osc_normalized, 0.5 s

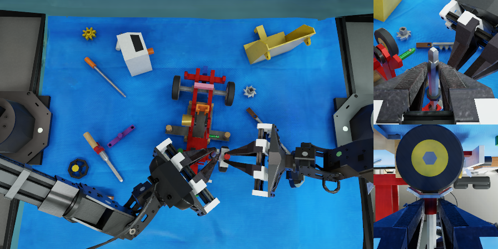R -76 -85 78, 11 87 -48, -99 13 0, 12. L -76 -40 145, 60 -76 -25, -78 -63 3, 10. Camera -136 20 657, 23 -1 -97, 1 -100 1

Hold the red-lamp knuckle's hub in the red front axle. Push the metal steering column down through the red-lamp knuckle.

[0.000, 0.000, 0.000, 0.000, 0.000, 0.000, 1.00, 0.009, -0.022, 0.030, -0.033, -0.010, 0.008, 1.00]
